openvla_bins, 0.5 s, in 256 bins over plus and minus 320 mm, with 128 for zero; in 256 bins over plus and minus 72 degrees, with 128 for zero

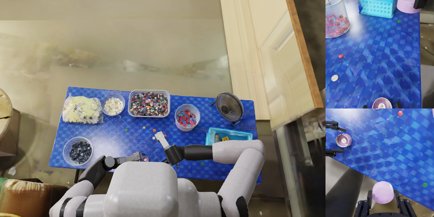R 42 284 1212, -1 34 94, 89 -42 17, 42. L -114 313 1356, 69 8 72, 22 92 -32, 58. Camera 1419, 1 -34 -94

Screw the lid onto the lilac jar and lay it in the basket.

128 128 128 128 128 128 0 128 130 131 131 139 117 211
